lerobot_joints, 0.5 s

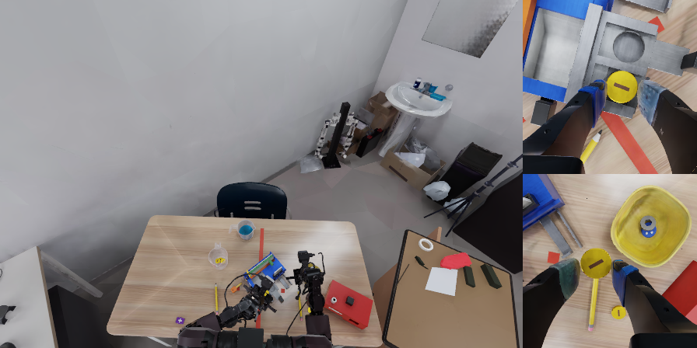R joints 14 16 -2 95 19 6 -75, 329 -187 128, 37 7 -93, 19 -98 0, 25. L joints -21 -18 62 93 -23 24 48, 256 -30 81, 48 -33 -82, -56 -83 1, 25. Camera -66 -15 1238, 67 3 -74, 5 -100 1
{"right_j1.pos": 14.2, "right_j2.pos": 16.0, "right_j3.pos": -1.7, "right_j4.pos": 94.6, "right_j5.pos": 18.8, "right_j6.pos": 6.3, "right_j7.pos": -75.1, "right_grip.pos": 27, "left_j1.pos": -20.6, "left_j2.pos": -17.6, "left_j3.pos": 61.7, "left_j4.pos": 93.3, "left_j5.pos": -23.0, "left_j6.pos": 24.1, "left_j7.pos": 48.4, "left_grip.pos": 28}

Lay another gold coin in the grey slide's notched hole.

{"right_j1.pos": 14.2, "right_j2.pos": 16.0, "right_j3.pos": -1.7, "right_j4.pos": 94.6, "right_j5.pos": 18.8, "right_j6.pos": 6.3, "right_j7.pos": -75.1, "right_grip.pos": 0, "left_j1.pos": -20.2, "left_j2.pos": -17.4, "left_j3.pos": 61.7, "left_j4.pos": 91.5, "left_j5.pos": -23.0, "left_j6.pos": 24.1, "left_j7.pos": 47.0, "left_grip.pos": 0}
